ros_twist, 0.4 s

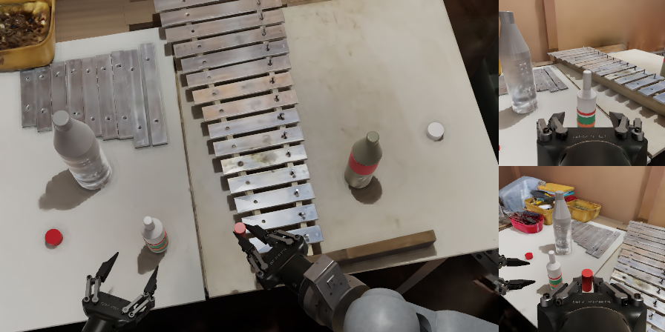R 424 18 200, 69 50 -52, 58 -81 0, 17. L 426 202 101, 82 -43 -37, -46 -89 0, 73. Camera 154 48 1153, 37 -6 -93, -16 -99 0

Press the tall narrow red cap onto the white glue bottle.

right_twist: {linear: {x: -0.004, y: 0.112, z: -0.009}, angular: {x: 0.00, y: 0.00, z: 0.00}}
right_gripper: {position: 0.000}
left_twist: {linear: {x: 0.000, y: 0.000, z: 0.000}, angular: {x: 0.00, y: 0.00, z: 0.00}}
left_gripper: {position: 0.072}
